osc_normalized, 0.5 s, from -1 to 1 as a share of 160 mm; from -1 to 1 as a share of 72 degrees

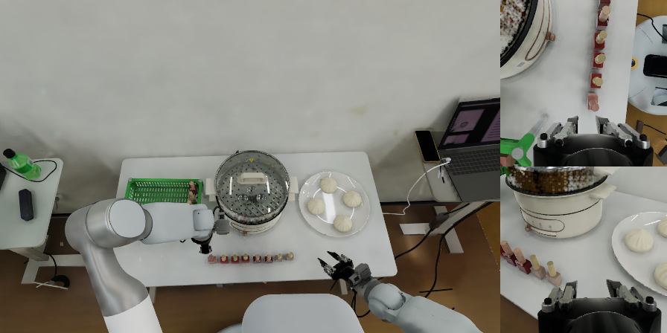R 365 -268 131, 64 38 -67, 51 -86 0, 44. L 406 170 140, 1 0 -100, -100 -7 -1, 29. Camera 76 37 1348, 49 -3 -87, -3 -100 1

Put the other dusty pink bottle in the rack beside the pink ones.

[0.000, 0.000, 0.000, 0.000, 0.000, 0.000, 0.03, -0.049, -0.038, -0.096, 0.002, 0.003, 0.006, 0.38]
